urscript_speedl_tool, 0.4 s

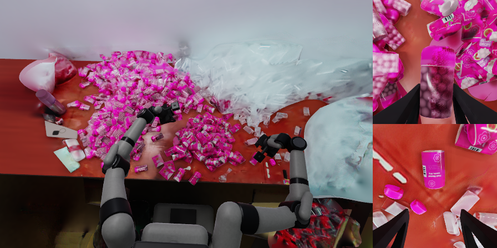R 405 1018 346, 0 100 0, -74 0 68, 60. L -84 1022 545, 56 82 12, 22 -1 -97, 35. Camera 1138, -1 90 44, 100 1 0

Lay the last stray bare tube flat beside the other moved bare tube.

speedl(in_tool([0.000, 0.000, 0.000, 0.00, 0.00, 0.00]), a=5) # right
rq_move(84) # right
speedl(in_tool([-0.090, -0.005, -0.092, 0.21, -0.12, 0.16]), a=5) # left
rq_move(186) # left
